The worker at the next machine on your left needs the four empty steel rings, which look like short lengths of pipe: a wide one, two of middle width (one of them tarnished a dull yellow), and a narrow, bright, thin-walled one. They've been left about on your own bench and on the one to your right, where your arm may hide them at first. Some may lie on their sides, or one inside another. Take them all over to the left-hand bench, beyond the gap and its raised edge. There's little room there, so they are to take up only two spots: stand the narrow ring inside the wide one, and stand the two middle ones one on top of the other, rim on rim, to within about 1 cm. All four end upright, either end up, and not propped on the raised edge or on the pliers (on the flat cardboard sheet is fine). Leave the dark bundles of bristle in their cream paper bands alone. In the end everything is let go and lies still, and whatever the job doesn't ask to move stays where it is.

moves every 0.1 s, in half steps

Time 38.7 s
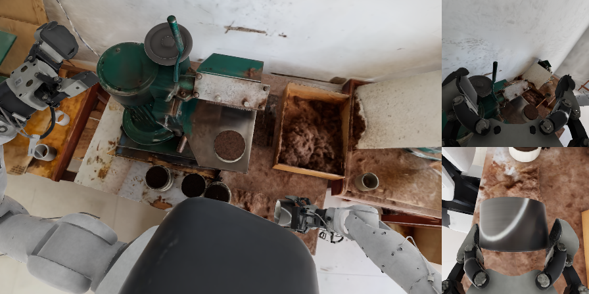C577 R558726242423562513517500599102e617626184 L452586309579489560555470422120e367655238

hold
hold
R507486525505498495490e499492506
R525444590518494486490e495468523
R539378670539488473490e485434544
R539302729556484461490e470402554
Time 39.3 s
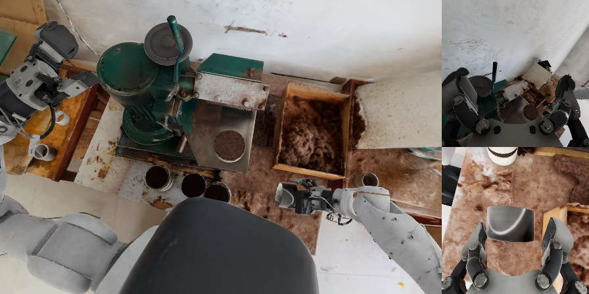C577 R562710263430568519510483598085e615619188 L452586309579489560555471422120e367655238

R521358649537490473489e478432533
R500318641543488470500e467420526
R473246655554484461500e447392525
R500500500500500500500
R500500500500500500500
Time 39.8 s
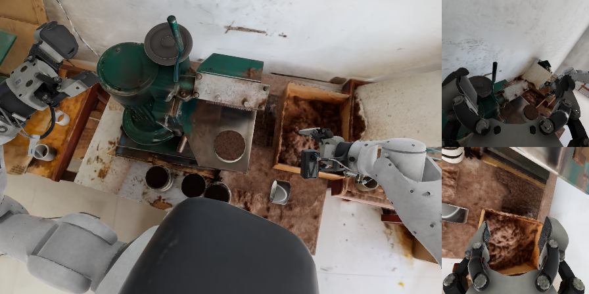C577 R562680287440573532498459591079e609603194 L452586309579489560555471422120e367655238

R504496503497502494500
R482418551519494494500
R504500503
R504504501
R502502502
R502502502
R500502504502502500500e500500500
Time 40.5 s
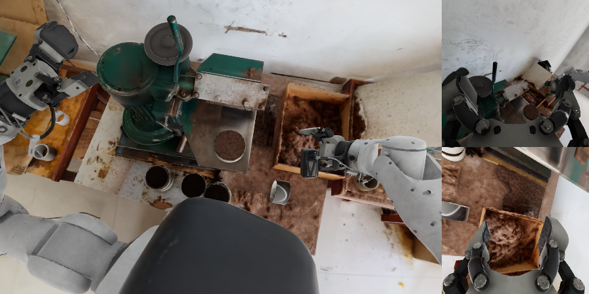C577 R561674291441573535496455589079e608602194 L452586309579489560555471422120e367655238

R493498511504506503500e502502500
R484494518507510509500e502504500
R477490527510514515500e504506500
R476488535512520519500e504510500
R479488541513528521500e506512499
